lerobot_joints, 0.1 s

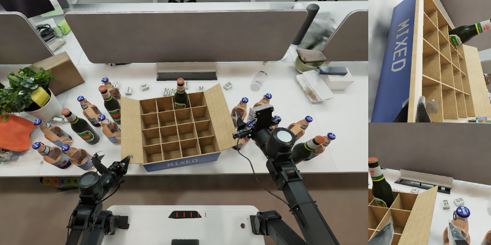R joints 8 58 44 4 -11 -2, 363 -220 297, 93 32 -18, 33 -95 0, 56. L joints -4 20 14 -15 19 -54, 235 229 156, 84 -40 -37, 10 -56 82, 4. Camera -8 2 896, 48 0 -87, 0 -100 0
{"right_j1.pos": 8.1, "right_j2.pos": 57.6, "right_j3.pos": 44.1, "right_j4.pos": 3.9, "right_j5.pos": -10.7, "right_j6.pos": -1.9, "right_grip.pos": 63, "left_j1.pos": -4.1, "left_j2.pos": 19.5, "left_j3.pos": 14.1, "left_j4.pos": -15.0, "left_j5.pos": 19.1, "left_j6.pos": -54.3, "left_grip.pos": 5}

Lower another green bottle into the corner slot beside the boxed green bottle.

{"right_j1.pos": 2.2, "right_j2.pos": 51.6, "right_j3.pos": 41.8, "right_j4.pos": -2.8, "right_j5.pos": -13.6, "right_j6.pos": -2.7, "right_grip.pos": 64, "left_j1.pos": -4.1, "left_j2.pos": 19.5, "left_j3.pos": 14.1, "left_j4.pos": -15.0, "left_j5.pos": 19.1, "left_j6.pos": -54.3, "left_grip.pos": 0}
